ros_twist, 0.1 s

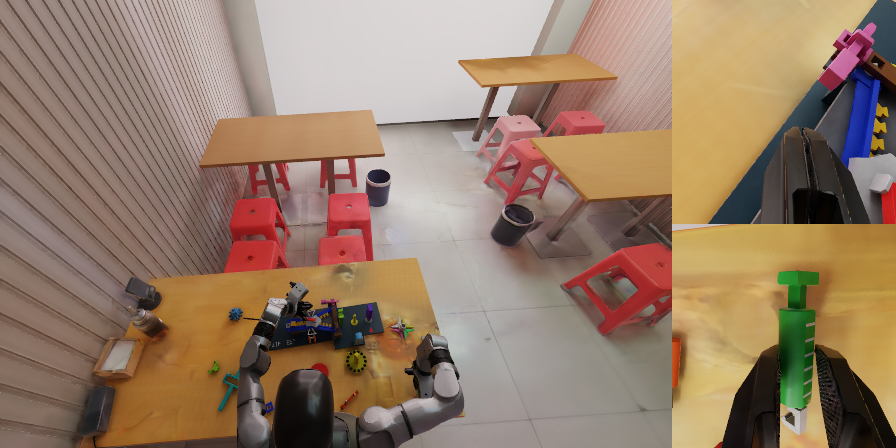R 136 -318 43, -27 2 -96, 10 100 -1, 17. L 426 28 90, 35 -62 -70, -74 -64 19, 0. Camera -74 -67 1085, 67 -2 -74, -6 -100 -3

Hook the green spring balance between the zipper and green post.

right_twist: {linear: {x: 0.003, y: -0.001, z: -0.006}, angular: {x: 0.00, y: 0.00, z: 0.00}}
right_gripper: {position: 0.004}
left_twist: {linear: {x: 0.000, y: 0.000, z: 0.000}, angular: {x: 0.00, y: 0.00, z: 0.00}}
left_gripper: {position: 0.000}
